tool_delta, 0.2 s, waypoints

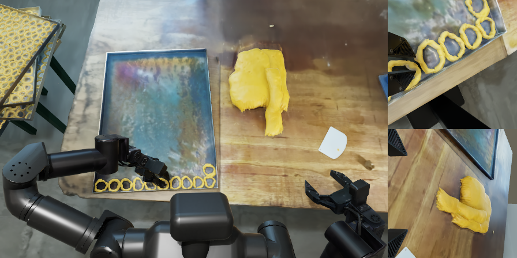R 463 973 210, -29 58 76, 94 1 35, 103. L -111 1144 221, 45 87 -23, -46 0 -89, 21. Camera 1165, 1 93 37, 100 -1 0

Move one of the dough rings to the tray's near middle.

L499499501500500500499
